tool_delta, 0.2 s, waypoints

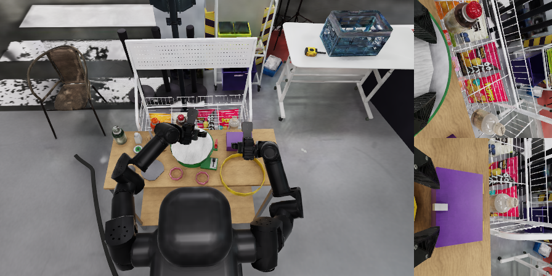R 197 1169 721, 0 79 61, 100 -1 0, 58. L -46 1171 811, 19 76 63, 96 0 -29, 72. Camera 1361, 1 84 55, 100 -1 0

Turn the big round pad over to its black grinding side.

R500500500500500500499 L478499492500498501499
